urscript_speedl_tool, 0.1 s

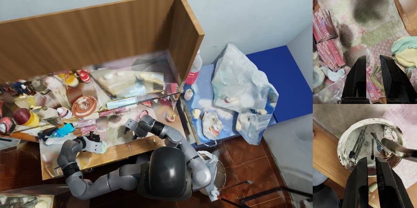R -72 1028 159, -10 99 5, 52 1 85, 8. L -278 961 122, 39 85 35, -17 43 -89, 15. Camera 1081, 1 95 30, 100 -1 0

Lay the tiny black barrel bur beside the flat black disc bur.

speedl(in_tool([0.001, 0.004, 0.018, 0.00, 0.00, 0.00]), a=5) # right
rq_move(232) # right
speedl(in_tool([0.000, 0.000, 0.000, 0.00, 0.00, 0.00]), a=5) # left
rq_move(206) # left
